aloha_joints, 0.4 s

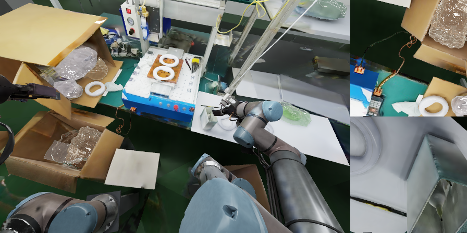R joints 43 -113 144 -139 -59 -54, 426 -365 167, 56 16 -81, -23 97 3, 87. L joints 71 -127 112 -102 -82 -16, 368 358 424, 49 -2 -87, 1 100 -2, 88. Camera 73 -1 760, 48 -13 -87, -13 -99 8
[1.245, -2.225, 1.950, -1.778, -1.432, -0.279, 1.00, 0.754, -1.973, 2.519, -2.428, -1.033, -0.943, 0.99]

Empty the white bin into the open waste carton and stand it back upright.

[1.245, -2.225, 1.950, -1.778, -1.432, -0.279, 1.00, 0.806, -2.078, 2.592, -2.478, -1.117, -0.756, 1.00]
